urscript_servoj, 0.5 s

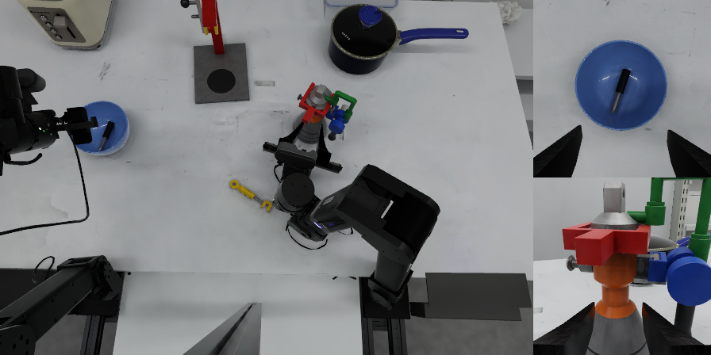R joints 53 108 29 89 71 -10, 333 -136 82, 95 -31 0, -31 -95 0, 38. L joints 8 65 71 -65 1 -1, 272 330 187, 50 4 -87, 13 -99 2, 59. Camera -10 -33 769, 31 -1 -95, 1 -100 1
servoj([0.9230, 1.8860, 0.5107, 1.5479, 1.2327, -0.1689]) # right
rq_move(144) # right
servoj([0.1436, 1.1429, 1.2394, -1.1278, 0.0200, -0.0217]) # left
rq_move(83) # left

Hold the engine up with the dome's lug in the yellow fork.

servoj([0.9226, 1.8769, 0.5073, 1.5204, 1.2059, -0.1540]) # right
rq_move(145) # right
servoj([0.1436, 1.1417, 1.2406, -1.1287, 0.0200, -0.0226]) # left
rq_move(82) # left
